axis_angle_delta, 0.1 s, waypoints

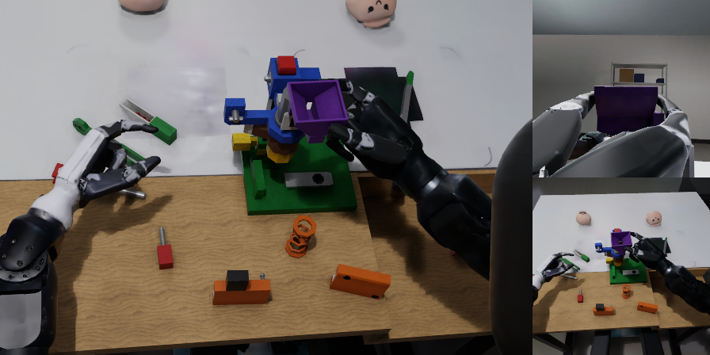R 452 3 294, -7 88 47, 100 7 4, 57, tips -3 85 171, -5 160 186, -16 93 120, -33 96 122, -55 97 120. L 488 216 161, 9 -100 3, 98 9 16, 36, tips 0 108 159, -1 167 168, 8 104 106, 27 105 107, 46 109 110. Camera 3 195 849, 53 -16 -83, -9 -99 13

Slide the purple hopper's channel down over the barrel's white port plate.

right position: 0.3 0.9 -0.3; rotation: 0.99 -0.07 -0.11 1.0; gripper: 1.3; index: 0.0 0.0 0.0
left position: 0.0 0.0 0.1; rotation: 0.25 0.43 -0.87 0.5; gripper: 4.1; thumb: 0.0 0.1 0.0; index: 0.0 -0.1 0.0
